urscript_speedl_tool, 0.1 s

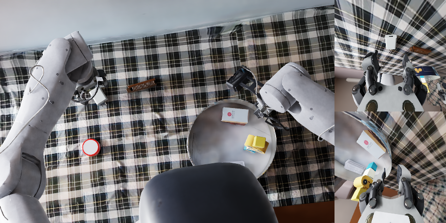R 277 1175 222, 1 100 0, 69 0 72, 31. L -214 1197 277, 9 99 -13, 84 0 55, 64. Camera 1277, 0 98 18, 100 0 0

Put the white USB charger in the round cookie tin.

speedl(in_tool([0.000, 0.000, 0.000, 0.00, 0.00, 0.00]), a=5) # right
rq_move(191) # right
speedl(in_tool([-0.007, 0.014, 0.001, -0.04, 0.00, 0.02]), a=5) # left
rq_move(121) # left
